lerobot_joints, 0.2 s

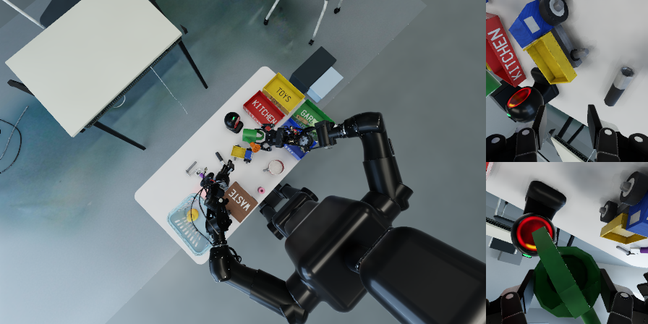R joints 76 -33 -27 87 -97 -12 -21, 498 -140 162, 75 43 -50, -61 75 -26, 69. L joints -61 21 -12 -58 54 -30 6, 499 72 131, 40 -60 -70, 13 79 -60, 45. Camera 385 66 1047, 7 -7 -100, -71 -71 0
{"right_j1.pos": 75.7, "right_j2.pos": -32.9, "right_j3.pos": -26.8, "right_j4.pos": 86.9, "right_j5.pos": -96.6, "right_j6.pos": -12.3, "right_j7.pos": -20.7, "right_grip.pos": 79, "left_j1.pos": -60.9, "left_j2.pos": 20.9, "left_j3.pos": -12.0, "left_j4.pos": -58.1, "left_j5.pos": 53.8, "left_j6.pos": -29.7, "left_j7.pos": 6.1, "left_grip.pos": 52}

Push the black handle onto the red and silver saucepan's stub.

{"right_j1.pos": 71.9, "right_j2.pos": -31.9, "right_j3.pos": -24.7, "right_j4.pos": 87.9, "right_j5.pos": -91.3, "right_j6.pos": -13.4, "right_j7.pos": -25.6, "right_grip.pos": 31, "left_j1.pos": -62.2, "left_j2.pos": 17.1, "left_j3.pos": -9.0, "left_j4.pos": -56.7, "left_j5.pos": 58.1, "left_j6.pos": -26.0, "left_j7.pos": 11.9, "left_grip.pos": 53}
